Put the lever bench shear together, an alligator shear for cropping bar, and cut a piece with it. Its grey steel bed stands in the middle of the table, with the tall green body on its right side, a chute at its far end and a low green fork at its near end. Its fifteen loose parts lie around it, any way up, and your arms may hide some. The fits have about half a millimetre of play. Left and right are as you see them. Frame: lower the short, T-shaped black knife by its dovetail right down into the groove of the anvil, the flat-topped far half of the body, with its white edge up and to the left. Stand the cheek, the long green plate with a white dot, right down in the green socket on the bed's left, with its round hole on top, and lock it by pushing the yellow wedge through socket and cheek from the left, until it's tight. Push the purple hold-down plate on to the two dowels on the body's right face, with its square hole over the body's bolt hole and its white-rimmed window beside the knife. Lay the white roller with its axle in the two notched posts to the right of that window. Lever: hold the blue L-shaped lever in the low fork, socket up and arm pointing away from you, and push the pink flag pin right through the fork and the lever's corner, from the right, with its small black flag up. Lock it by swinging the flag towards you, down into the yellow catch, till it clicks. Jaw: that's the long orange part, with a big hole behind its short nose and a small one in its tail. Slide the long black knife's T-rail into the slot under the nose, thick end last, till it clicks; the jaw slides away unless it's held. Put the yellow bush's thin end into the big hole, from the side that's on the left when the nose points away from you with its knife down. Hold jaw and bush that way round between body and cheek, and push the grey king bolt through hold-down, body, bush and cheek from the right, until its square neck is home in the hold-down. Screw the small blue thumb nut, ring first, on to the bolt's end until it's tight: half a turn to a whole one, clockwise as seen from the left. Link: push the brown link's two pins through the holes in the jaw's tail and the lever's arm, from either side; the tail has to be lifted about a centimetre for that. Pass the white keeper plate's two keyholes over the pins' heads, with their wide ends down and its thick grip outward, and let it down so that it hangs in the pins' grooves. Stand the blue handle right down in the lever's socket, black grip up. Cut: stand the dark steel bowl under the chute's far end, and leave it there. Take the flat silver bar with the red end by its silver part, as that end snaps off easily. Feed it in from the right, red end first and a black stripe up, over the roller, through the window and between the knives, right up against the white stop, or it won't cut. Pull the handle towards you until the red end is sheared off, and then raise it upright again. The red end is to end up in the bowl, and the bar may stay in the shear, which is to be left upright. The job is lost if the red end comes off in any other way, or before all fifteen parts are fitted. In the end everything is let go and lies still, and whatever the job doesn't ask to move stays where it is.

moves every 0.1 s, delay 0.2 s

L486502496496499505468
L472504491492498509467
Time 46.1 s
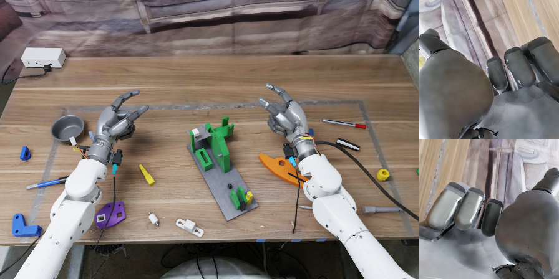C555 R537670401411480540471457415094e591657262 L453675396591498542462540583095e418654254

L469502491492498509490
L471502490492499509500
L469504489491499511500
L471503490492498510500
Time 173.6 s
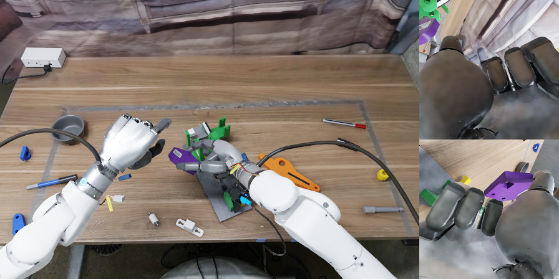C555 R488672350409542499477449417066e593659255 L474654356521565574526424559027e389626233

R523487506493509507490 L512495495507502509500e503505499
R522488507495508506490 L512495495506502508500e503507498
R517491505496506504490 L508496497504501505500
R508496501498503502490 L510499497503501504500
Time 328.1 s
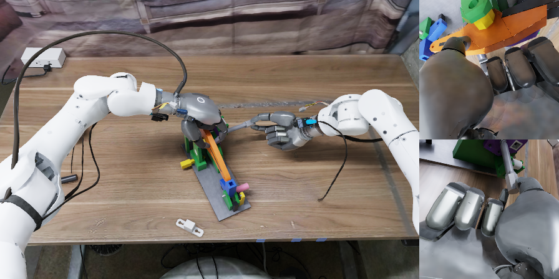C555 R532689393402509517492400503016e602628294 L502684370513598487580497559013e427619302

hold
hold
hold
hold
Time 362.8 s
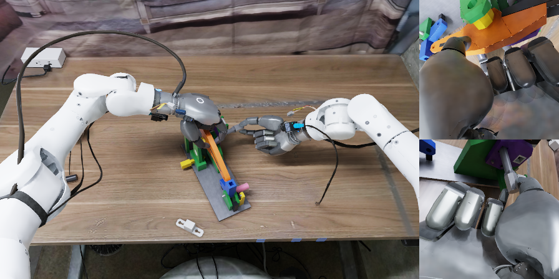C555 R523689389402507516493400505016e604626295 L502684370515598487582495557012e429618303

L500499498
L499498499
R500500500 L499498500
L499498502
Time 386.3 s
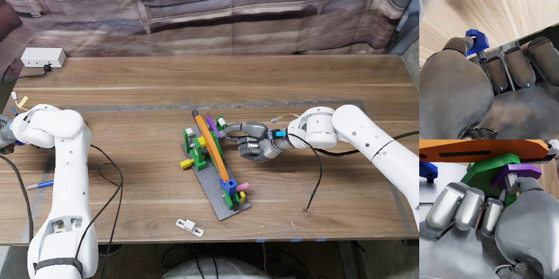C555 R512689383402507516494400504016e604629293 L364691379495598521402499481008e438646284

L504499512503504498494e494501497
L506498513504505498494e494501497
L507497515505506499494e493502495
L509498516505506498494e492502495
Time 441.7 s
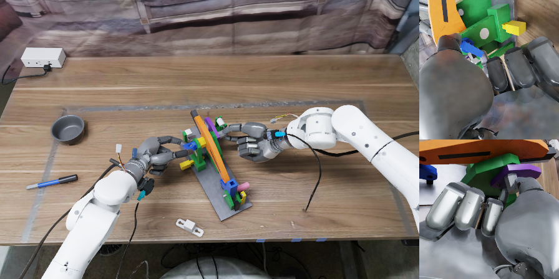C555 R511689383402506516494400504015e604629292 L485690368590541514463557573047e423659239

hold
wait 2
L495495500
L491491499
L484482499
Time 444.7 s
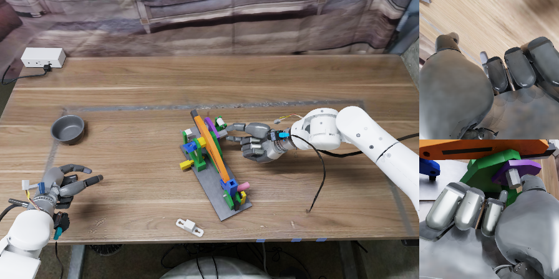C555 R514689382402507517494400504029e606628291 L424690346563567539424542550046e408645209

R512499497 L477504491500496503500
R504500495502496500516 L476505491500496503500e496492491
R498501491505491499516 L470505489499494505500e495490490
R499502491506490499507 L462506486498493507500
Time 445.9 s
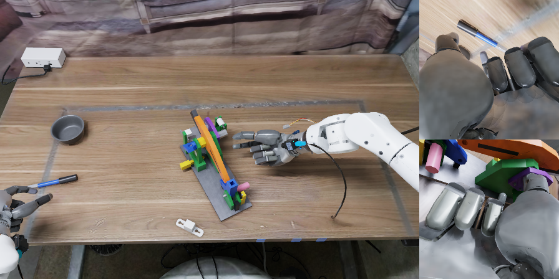C555 R519690375400507494494401488043e610625290 L392694334540578548409528531046e408639199

R499500495504494500500 L476505490499496504500e497494496
R500501495504494499500 L476504491499496504500e496494496
R500502492505491499500 L470505489499494505500
R499501491506490499500 L464506487499493505500
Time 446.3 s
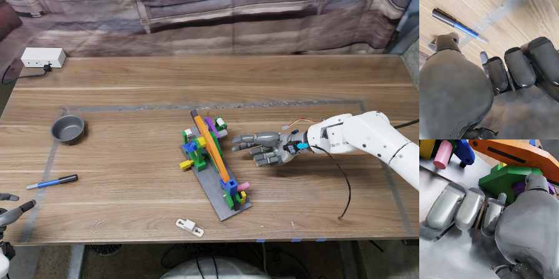C555 R519690373402508485495402482043e611624290 L382695330532581549406523524046e408638197

R500500495504494499500 L476505490499495503500
R500500495504494499500 L475504490499495504500
R498500493506491500500 L470504489499494505500
R499501492506490500500 L464506486499493505500
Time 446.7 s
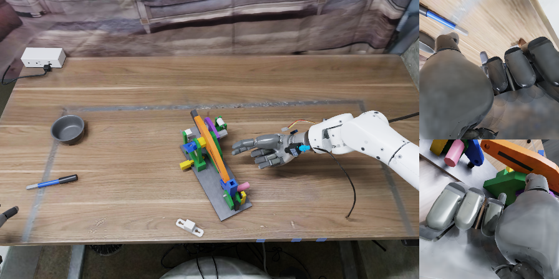C555 R519691369404511473497403474043e611623291 L370697326523583550403517517046e408637196

R500501495504494499500 L476504491500496503500e497496499
R499501495504494499500 L476504491500496504500e497496500
R498500492506491499500 L470505489499495505500
R499501492506490499500 L467506487498494505500
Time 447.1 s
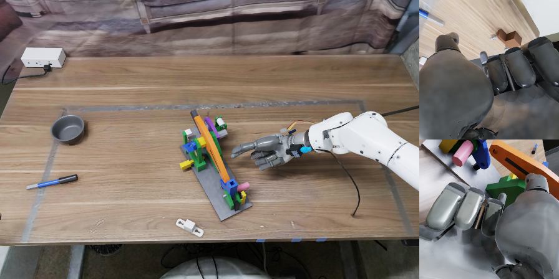C555 R519692367408513464500406467043e611623291 L359698321514585551401511509046e408637196

R500501495504493500500 L476503492499495504500
R498501495503495500500 L481504496500496503500
R496501494503495500500 L483507497500497502500
R495500494503495500500 L485509497500497502500
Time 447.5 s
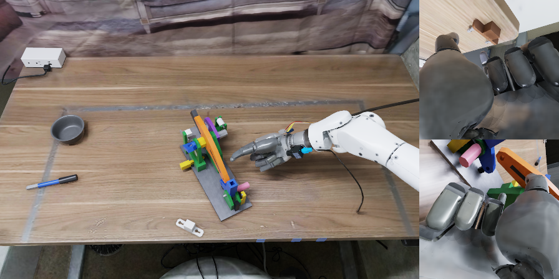C555 R518692364412516455503408462043e610622292 L350700317506586550400505503046e407636196

R496500495503495500500 L488507498500498502500
R498500496502496499500 L492506499500498501500
R498500497502497499500 L493505498
R498499497502498500500 L493504499500499501500
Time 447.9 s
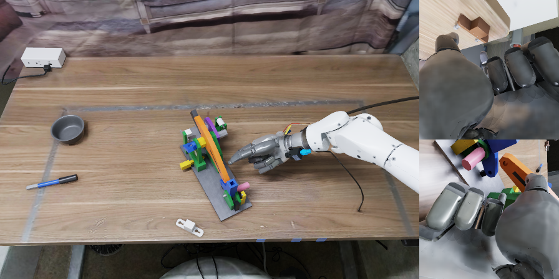C555 R517693362415518450506409458043e610623292 L344702316502586550400502500046e407638198

R497499496502497500500 L493504498
R498501496501497500500 L493504499500498501500
R498501497 L494503499
L497502500
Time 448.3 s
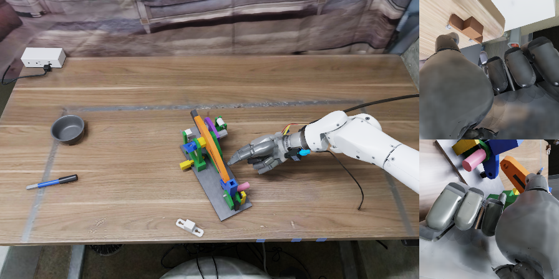C555 R517693360417520447507410456043e610623292 L341704315499587550400501498046e407638199

hold
hold
hold
L501508503
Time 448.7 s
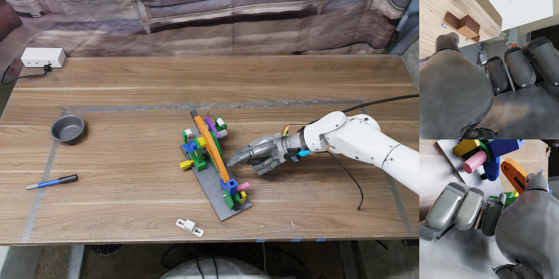C555 R516694360418519447507410456043e609623292 L339705315498587550400500497046e408639199

L502515504
L502513503
L501511502
L500509503
L500510503
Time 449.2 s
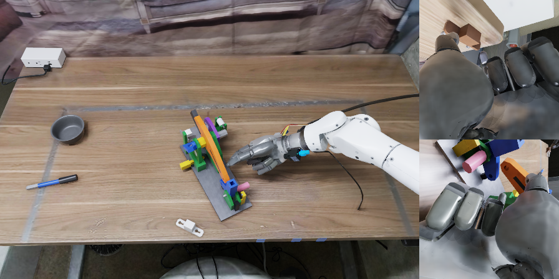C555 R516694360418520446507410456043e609623293 L340709316499587550400500497046e408641201

L500508503
L500506502
L500506502
L500507502
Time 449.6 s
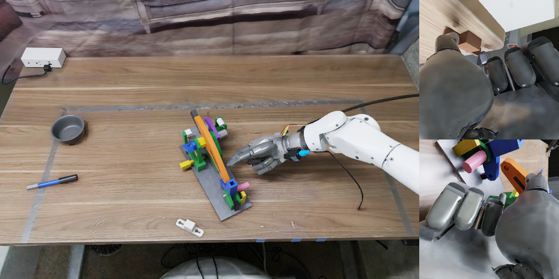C555 R516694360418520446507410456043e609623293 L340712317499587550400500497046e408642203

L500506502
L500504501500499500460
L500501501500499500460
L500501500500500500478
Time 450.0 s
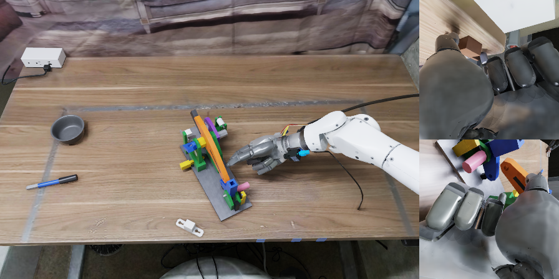C555 R516694360418520446507410456044e609623293 L340714318498587550400500496035e409643205

L500501500500500500478
L500501499500500500478
L500500499
hold
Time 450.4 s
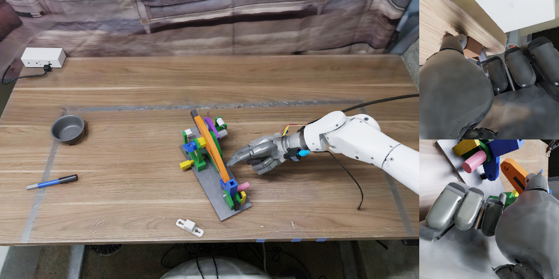C555 R516694360418520446507410456044e609623292 L340714318498587550400500496025e409643205

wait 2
R495500497 L509488500499501498490
R489501494501500500500 L517476502498503496490
R487502492 L519468505498504497490
R491503492 L524475506497505496490
R494502495 L532485506496507493490
R495502496500500501500 L536489506495507493490
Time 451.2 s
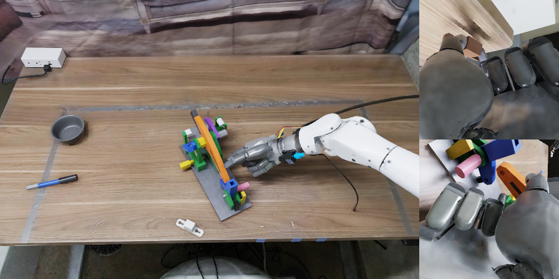C555 R512694358418520446507411455044e610623292 L346707318505588547400506499025e407640202

R496502498 L522491504497505496490
R497502498 L523492505497505496490e490489501
R497501499 L529493504496505494490
R497501498 L536490507496507493490
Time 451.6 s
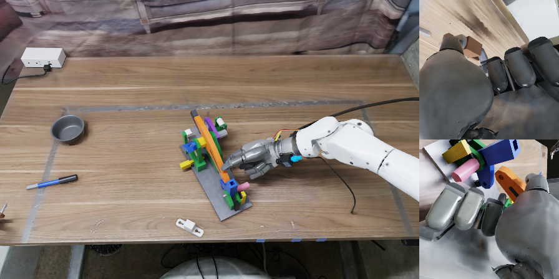C555 R511694356418520446508411455044e609624292 L358704320517590541401516506025e404636201

R498501498 L523492505497505496490
R499501499499500500460 L522493505497505496490
R500501500499501500460 L530494505496506493490
R500501500499501500477 L536492507496507492490
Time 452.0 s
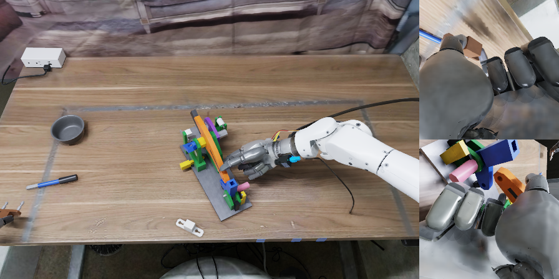C555 R510694356418520446508411455044e609624292 L369702322526590536404524512025e401633202

R500501500500500500477 L522492507498504496490
R500501500500500500477 L522492507498504496490e490491511
L531494506496506494490e488489514
L534492508495508494490
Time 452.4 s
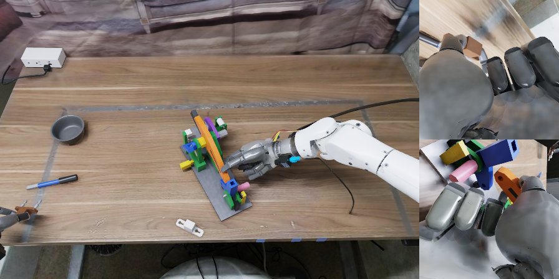C555 R510694356418519446508411455026e609624292 L381701323539588528408535517025e398631205

L522493507497505496490
L523493507498505495490
L531495506496506493490
L536494507496507493490
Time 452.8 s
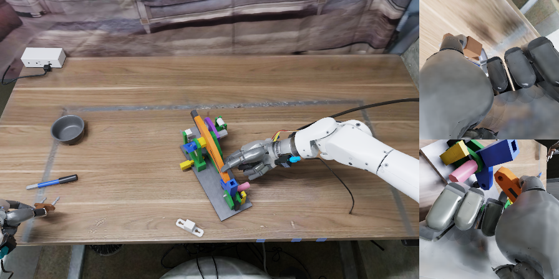C555 R510694356418519446508411455026e609624292 L393699325548586519413544521025e394627210

L523494507498504496490e492490515
L524496506497504495490e491488517
L527496507496506495490
L533496507496507493490
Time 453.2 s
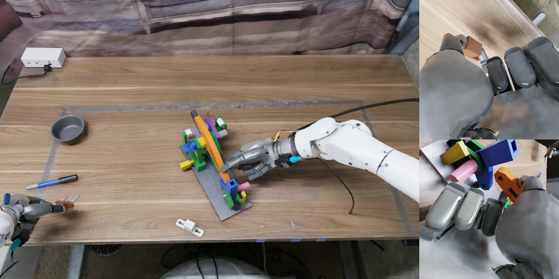C555 R510694356418519446508411455026e609624292 L405698327558581511420554525025e391626216

L522497506498504495490
L522498506497504495490e493488519
L530498506495506494490e492484525
L531496508496507494490
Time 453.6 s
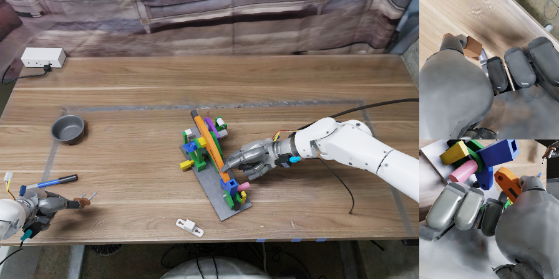C555 R510694356418519446508411455026e609624292 L417698329566575502427563527025e389624223

L520497507498504496490
R500499500499500499490 L522498506497504495490
R500498500498500499490 L530499506496506493490e497491525
R500498499497500499490 L535498507496507493490e498491529
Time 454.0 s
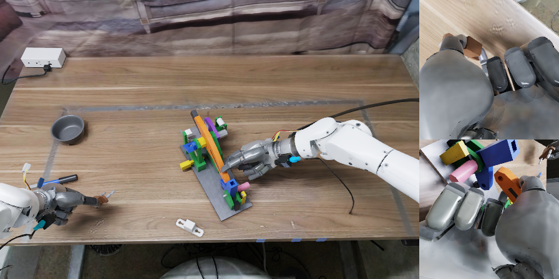C555 R510694356418519446508411456026e609624292 L428697331572569493435570529025e387620231

R500498499 L520499506497504496490
R500498500498500499490 L522499506497504495490
R500497500497500498490 L529499506496506494490
R500496499497500498490 L536499506495507492490
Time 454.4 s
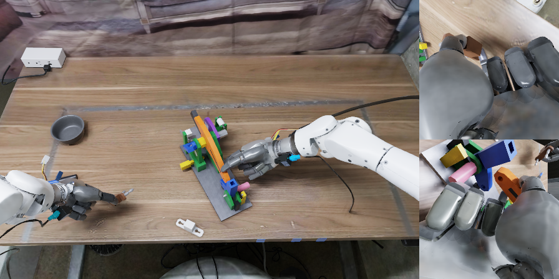C555 R510694356418519446507409458026e609624292 L439697333577561484444578529025e387619240

R500497500 L524498506497504495490
R500498500498499500490 L524499506497504495490
R500497500498499499490 L531500506496505493490e507503524
R500497500498500499490 L538500506495506492490e509504528
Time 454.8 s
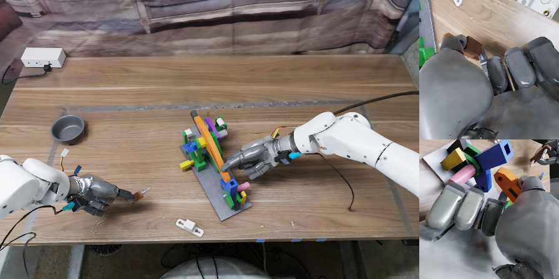C555 R510693356418519445505408461026e608623294 L450697334581553475454584528025e389622248

R500497500 L522500506497504495490
L523500506497504495490
L529501506496506494490
L539500506495507491490
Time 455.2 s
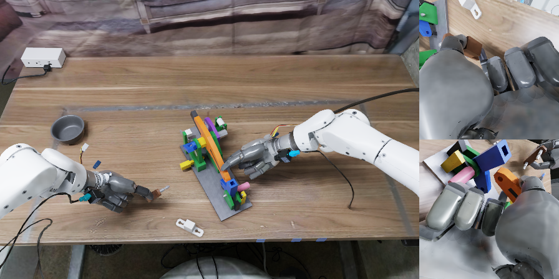C555 R510692356419518445504407463026e608622294 L462697336584544467464589526025e392624256

L525500506497504494490
L524501505497504495490e508498519
L529503506496505494490e512499524
L533503506496506493490
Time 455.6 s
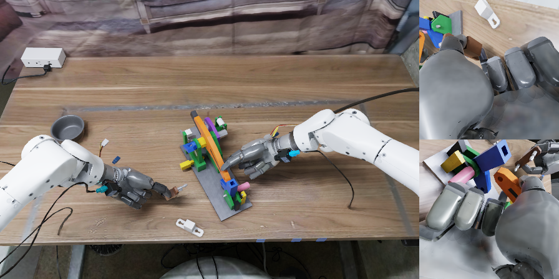C555 R510692356419518445504407463026e608622294 L474698338585533458475594523025e396628265

L523502505497504495490
L519501505498503497490
L517501507499502498490
L518500506499502497490
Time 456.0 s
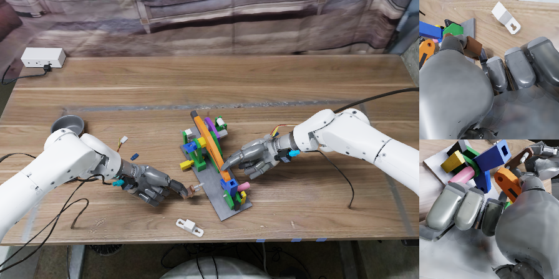C555 R510692356419518445504407463026e608622295 L485699340584524451484597520025e401629273

L513500506
L510500505499501499490e505496510
L508499504e504495509
L506500505500501499490
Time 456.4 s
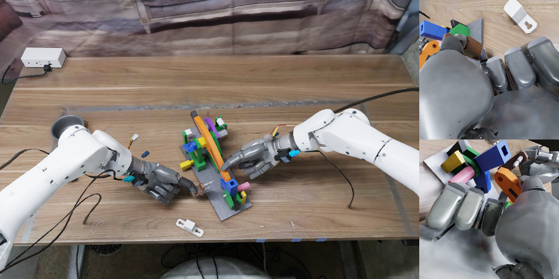C555 R510692356419518445504407463026e608622295 L491700342583520449488597518025e405630277

L507500504
L507500503
L507500504500501499490
L504500503
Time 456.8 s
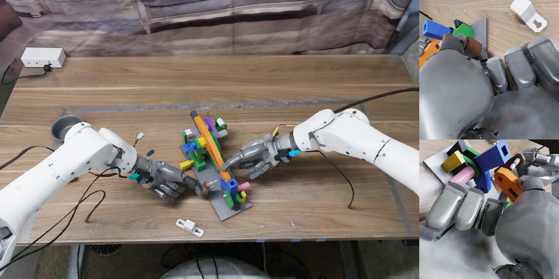C555 R510692356419518445504407463026e608622294 L494700343583519448489598518025e407630280

L501499503
L500499502
L500499502
hold
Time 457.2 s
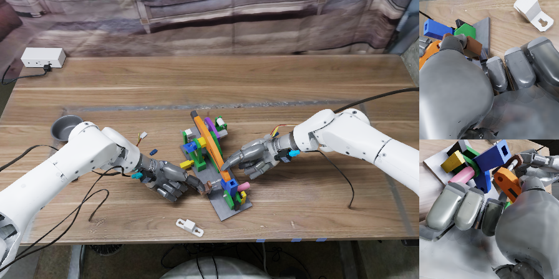C555 R510692356419518445504407463026e608622295 L496700343583518447490598518025e408630281

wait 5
L502500500499499501490
R500499500499500500490 L505501500499498502490
L506500500499498502490
L505499499
L503500499
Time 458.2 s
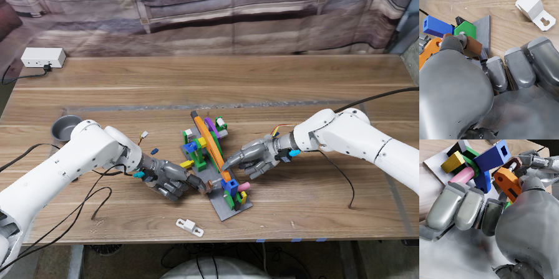C555 R510692355419518445504407464026e608622295 L496700344583519448488598517025e409630281

hold
hold
hold
hold
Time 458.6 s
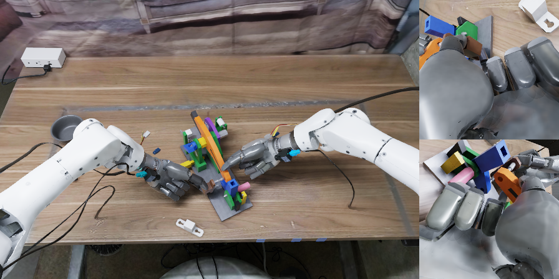C555 R510692355419518445504407464026e608622295 L497700344584519449487598516025e410631282

L501501498
L502502498
L503501498
L504500500
L505499501
L505500502
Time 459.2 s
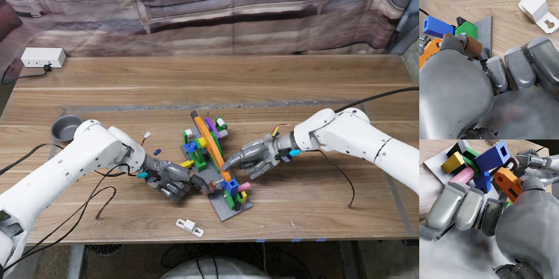C555 R510692355419518445504407464026e608622295 L498700344584519449487598516025e410631282

L500500500
L500500500
hold
hold
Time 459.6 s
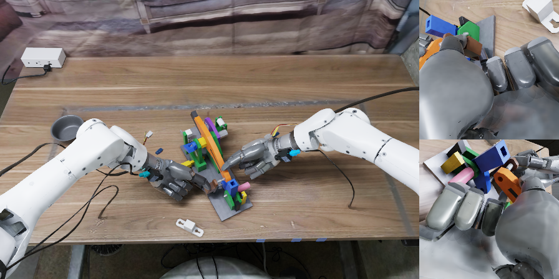C555 R510692355419518445504407464026e608622295 L499700344584519449488598516025e411631282

hold
L500500500
L501499501
L502499501
L503499502
L504500502
L505500503
L507499503e502494506
L500500500
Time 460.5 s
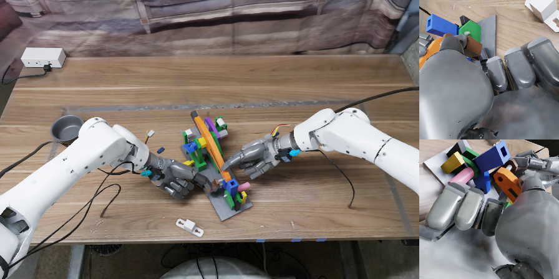C555 R510692355419518445504407464026e608622295 L500700345584519449487598516025e412631283

R498500499 L500500500500500500490
R497500499
R497500499
R498500498
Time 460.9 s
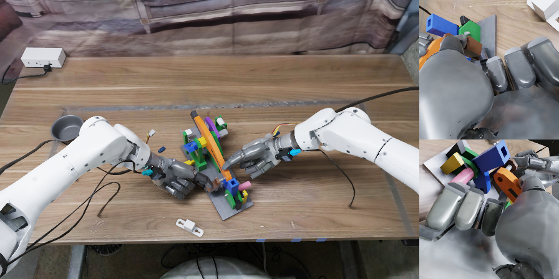C555 R511692356418518445504407464026e608622295 L501700345584519449487598516025e412630284

R498500498
R498500499
R498500499 L501499500499499501490
R498500498
R498500498
R498500499
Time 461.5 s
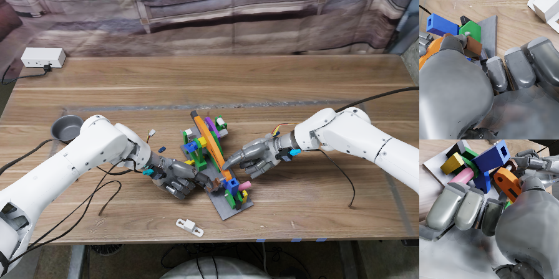C555 R511692356418518445504407464026e608622295 L501700345584519449486598514025e412630285

R498500499 L500500501e498494503
R498500498 Le497493504
R497500498 L498500500
R497500498 L498499499
